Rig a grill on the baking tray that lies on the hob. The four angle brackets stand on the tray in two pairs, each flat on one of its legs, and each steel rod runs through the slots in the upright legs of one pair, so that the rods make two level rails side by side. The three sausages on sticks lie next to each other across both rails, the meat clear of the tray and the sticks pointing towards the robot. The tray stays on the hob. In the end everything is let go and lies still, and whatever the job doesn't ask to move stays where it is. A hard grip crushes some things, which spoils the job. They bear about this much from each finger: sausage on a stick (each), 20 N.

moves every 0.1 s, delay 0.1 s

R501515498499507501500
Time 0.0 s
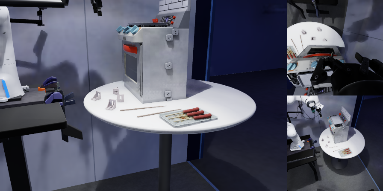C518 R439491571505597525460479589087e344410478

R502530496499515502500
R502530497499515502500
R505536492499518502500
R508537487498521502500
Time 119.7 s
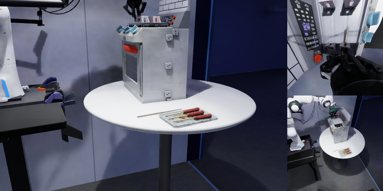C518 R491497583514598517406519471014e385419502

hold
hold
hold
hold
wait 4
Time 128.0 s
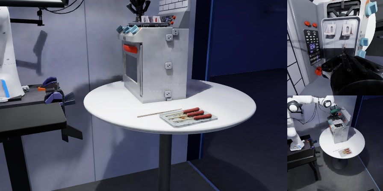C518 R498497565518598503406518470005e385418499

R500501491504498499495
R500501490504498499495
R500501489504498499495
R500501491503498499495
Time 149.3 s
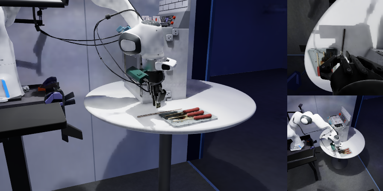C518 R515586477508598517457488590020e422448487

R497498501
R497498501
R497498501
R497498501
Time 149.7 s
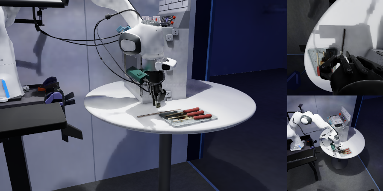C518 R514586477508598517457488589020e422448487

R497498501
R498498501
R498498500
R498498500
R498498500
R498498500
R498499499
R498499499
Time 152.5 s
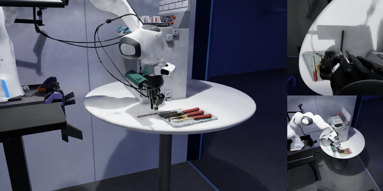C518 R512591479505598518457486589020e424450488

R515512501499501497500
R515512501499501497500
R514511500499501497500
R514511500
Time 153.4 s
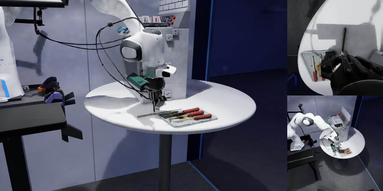C518 R516594479507598517456488589011e425453488

R501505499
R498505499
R498502501
hold
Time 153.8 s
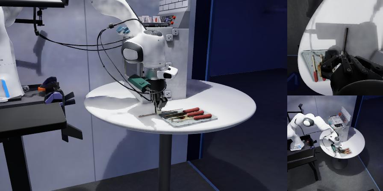C518 R516595479508598517457488589011e426454487

hold
hold
hold
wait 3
R499501501500500500489
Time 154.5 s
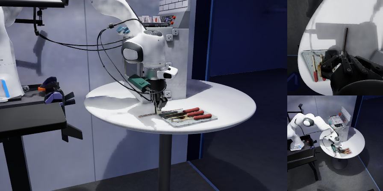C518 R516595479508598517457488589011e426454487

R499501501500500500489
R499501501500500500492
R499501500500500500495
R499501500500500500495
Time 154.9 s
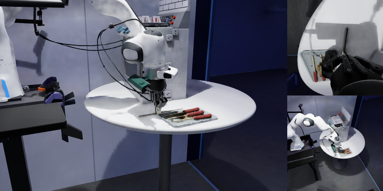C518 R516595479508598517457488589004e425453487

R499501500500500500495
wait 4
R493483497501499500495
R488466494502497499495
R484443490504494498495
R480420487507491497495
R480428491507493498495
R477420493508491499495
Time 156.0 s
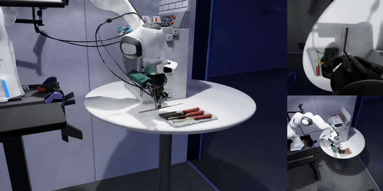C518 R516583475510597520452487587004e422447484

R476417495508490499495
R476411497508487498495
R478429498506490499495
R478426499506490498495
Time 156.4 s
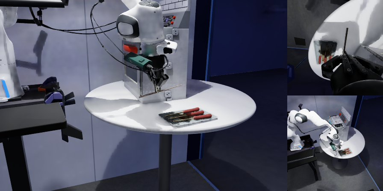C518 R515563473511595528444483581004e413436480

R478424503505489498495
R479416506506487498495
R480433506504489499495
R481429511504489498495
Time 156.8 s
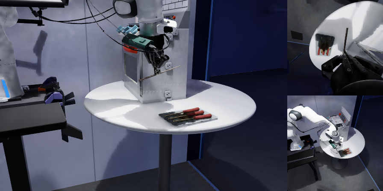C518 R514545474512593533436482575004e405428478

R482428515504488498495
R483422524504486497495
R484416530505486496495
R485416537504485496495
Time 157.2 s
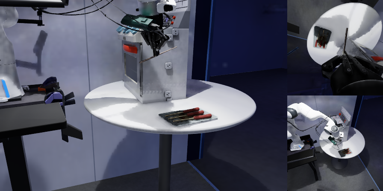C518 R514526480512591539428482566004e397422478

R484419542504485496495
R484427548503485496495
R484433553502485496495
R483440558501484495495
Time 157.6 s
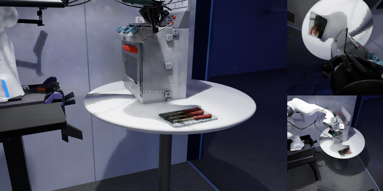C518 R513507493513589544419483557004e390418479

R483444562501484495495
R483453556500485496495
R483460548500487497495
R484466541499489497495
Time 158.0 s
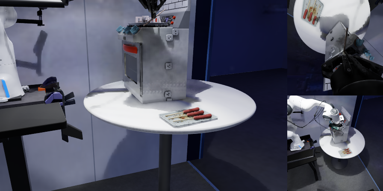C518 R511492514512587548411488543004e385416482

R485474527499491498495
R485476528499491498495
R485476530499491498495
R484474536499490497495
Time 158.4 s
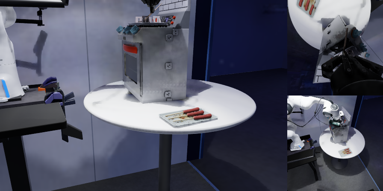C518 R511487525511586550407491536004e384415484

R485477530499491498495
R485477532499491498495
R485478533498491497495
R485477537498490497495
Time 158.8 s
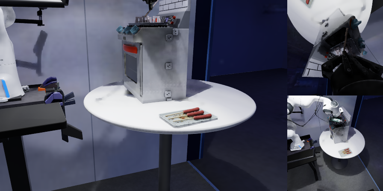C518 R509483535510585551405494530004e383415485

R486480530498491497495
R488481531498491497495
R489483532497491496495
R490483536497490496495
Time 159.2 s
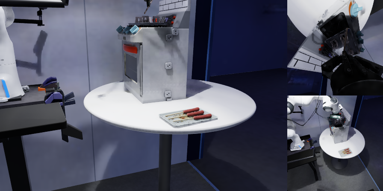C518 R506479548509585553402497521004e383415488

R492486530497492496495
R494487532497491496495
R495488534497491495495
R496488539497490495495
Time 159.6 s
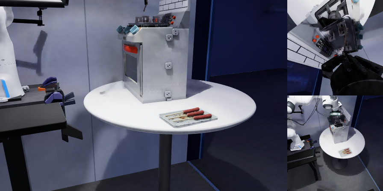C518 R503476560507585553401500513004e384416490

R497489533497492495495
R498489534497492495495
R498490536497492494495
R497489540497491494495
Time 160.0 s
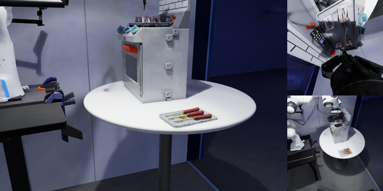C518 R502475570506585553400503506004e386417492

R498491534497492495495
R498491535497491495495
R499492537497491494495
R498492541497490493495
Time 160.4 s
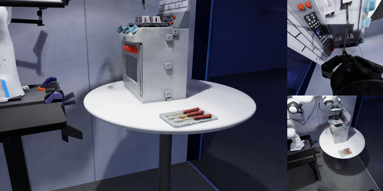C518 R500474583504585553400508496004e389419496

R499493535497492494495
R498494536497491494495
R499495538497491494495
R498496542497490494495
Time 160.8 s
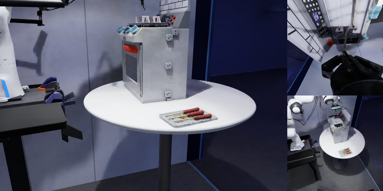C518 R498474595503585552401512487004e392422500

R499496535497492494495
R500503532497491494495
R501509528497491494495
R502507520498493495495
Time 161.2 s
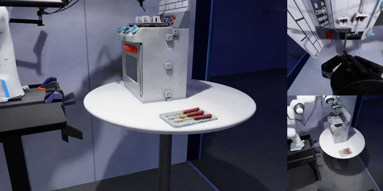C518 R497476606502586552403515479004e395425504

R504511509498496496495
R505512499498498497495
R504509495498499497495
R502509492498499497495
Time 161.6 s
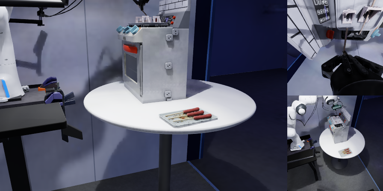C518 R498481609502585552404516476004e398428506

R501508490498499497495
R499505490498499498495
R498504489
R498502489
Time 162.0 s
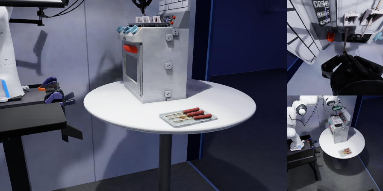C518 R499485608502586551404517476004e399428506

R498502488
R497500489
R497500489
R497499488
